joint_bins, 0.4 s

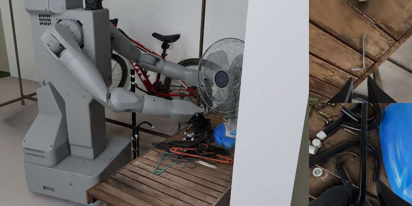R joints -43 0 53 43 17 0 53, 669 184 72, 7 64 -76, 95 18 24, 32. L joints 32 44 -31 -50 -39 11 74, 608 574 55, -3 9 -100, -95 -33 0, 19. Camera 996 -1599 904, -32 88 -34, 94 34 0

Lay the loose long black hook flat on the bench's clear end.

128 131 129 119 128 134 125 90 127 126 128 130 128 128 125 57
